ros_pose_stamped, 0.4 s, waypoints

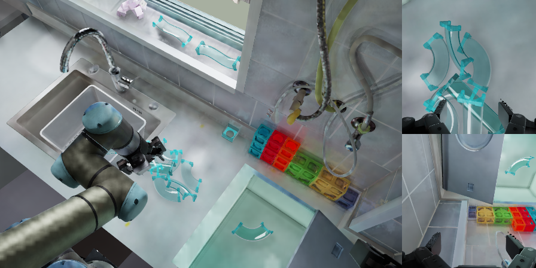R 377 -285 628, 48 -3 -87, 1 100 -3, 88. L 371 281 301, 16 -16 -97, -89 40 -21, 71. Camera 166 -47 1156, 39 27 -88, 56 -83 0
right_pose: {position: {x: 0.3767, y: -0.2854, z: 0.6284}, orientation: {x: -0.002, y: 0.968, z: -0.017, w: 0.250}}
right_gripper: {position: 0.0876}
left_pose: {position: {x: 0.3713, y: 0.2815, z: 0.3010}, orientation: {x: -0.536, y: 0.837, z: -0.109, w: 0.024}}
left_gripper: {position: 0.0711}

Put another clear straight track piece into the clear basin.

left_pose: {position: {x: 0.3790, y: 0.2739, z: 0.2575}, orientation: {x: -0.536, y: 0.837, z: -0.109, w: 0.024}}
left_gripper: {position: 0.0713}
